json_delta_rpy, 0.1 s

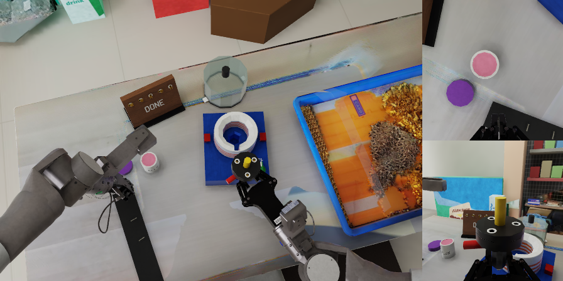R 374 -120 146, 95 30 1, 30 -95 0, 20. L 451 143 62, 12 -23 -97, -90 -43 -1, 2. Camera 160 26 985, 34 -11 -93, -31 -95 0

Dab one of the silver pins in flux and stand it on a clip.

{"right": {"grip": 0.00}, "left": {"position": {"x": 2.8, "y": -3.7, "z": 2.1}, "rotation": {"roll": -3.5, "pitch": -1.4, "yaw": -0.2}, "grip": 0.00}}
